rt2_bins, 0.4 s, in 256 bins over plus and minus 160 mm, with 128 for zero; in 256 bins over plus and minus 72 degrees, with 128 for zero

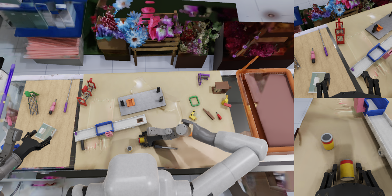R 268 -11 15, -6 86 -50, 100 8 2, 40. L 256 430 257, 75 -31 -59, -37 -93 2, 72. Camera 41 -40 1125, 40 -1 -92, -3 -100 -1

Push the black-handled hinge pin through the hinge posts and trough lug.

0 128 127 173 128 128 128 115 128 128 128 128 128 128 0
